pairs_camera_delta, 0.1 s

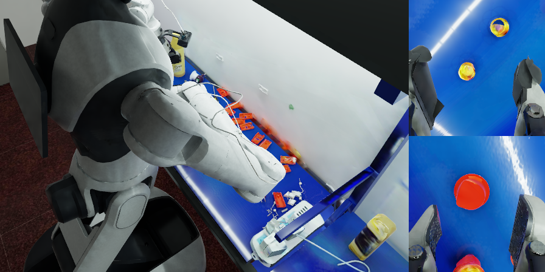R -61 -40 1177, -7 28 96, 98 -15 12, 58. L -125 -277 1289, 42 66 63, -19 74 -65, 61. Camera 941, 0 -66 -75

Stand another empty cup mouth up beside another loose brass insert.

R: position x=+0 y=+4 z=+3 rotation rx=-2.9 ry=-1.3 rz=-1.4 grip=+1 | L: position x=+0 y=+0 z=+0 rotation rx=+0.0 ry=+0.0 rz=+0.1 grip=-1
